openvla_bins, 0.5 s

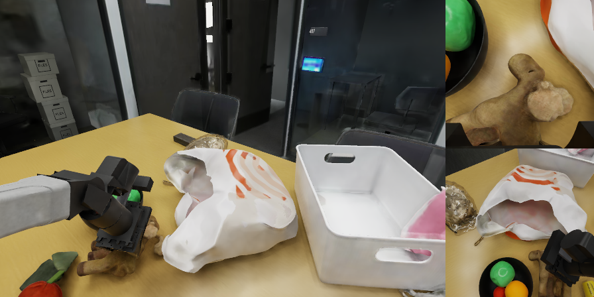R -219 241 558, 6 56 83, 98 11 -15, 39. Camera 510, -2 -89 -46

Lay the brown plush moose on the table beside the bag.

127 129 128 127 127 128 236
